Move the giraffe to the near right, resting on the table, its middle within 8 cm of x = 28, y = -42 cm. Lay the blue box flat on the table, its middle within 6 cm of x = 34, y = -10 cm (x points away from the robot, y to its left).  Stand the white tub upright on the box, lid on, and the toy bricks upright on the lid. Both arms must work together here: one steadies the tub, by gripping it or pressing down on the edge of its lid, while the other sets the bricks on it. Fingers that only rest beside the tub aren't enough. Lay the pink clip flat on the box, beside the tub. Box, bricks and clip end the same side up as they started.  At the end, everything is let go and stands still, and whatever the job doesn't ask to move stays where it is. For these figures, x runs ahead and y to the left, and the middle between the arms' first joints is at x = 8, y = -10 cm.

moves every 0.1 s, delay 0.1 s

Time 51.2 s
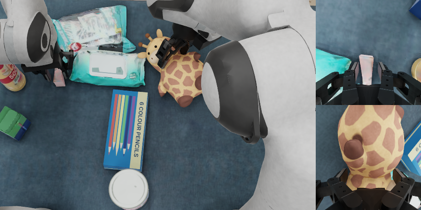C571 R512741363472591470433459439085e544603296 L431750355503598481401499484038e428600291

R498504498503500502460 L501506500502500500462
R499503498502500501460 L501504500501500500466
R500504497501500500460 L500502500500500500475
R500504497501500500460 L500502500500500500477
R500504497501500500460 L500502500500500500477
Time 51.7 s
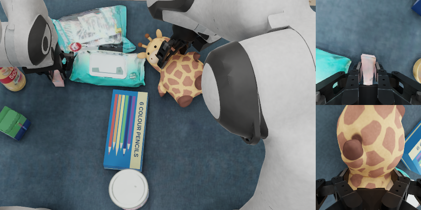C571 R511741363470591472433459438076e544603295 L432751355503598482401500484023e428600291

R500504497 L500502500500500500477
R500504497 L500502500
R500504497 L500502500
R500504497 L500502500
R500504497 L500502500
R500504497 L500502500
R500504497 L500502500
R500504497 L500502500
R500504497 L500502500
R500504497 L500502500
R500504497 L500502500
R500499497 L500498498
R500495497 L500494496
R502483495 L500481489
R504471494 L500468483
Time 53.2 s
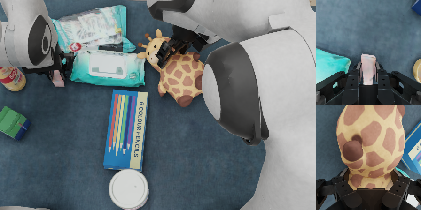C571 R511741363470591472433459438076e544602294 L432751355503598482401500484023e429600290

R520469480 L502453475500499500490
R536467467 L503439470500497500490
R555472452 L514436466500491500490
R568476442 L524439464500485500490
R573480437 L542451463499475499490
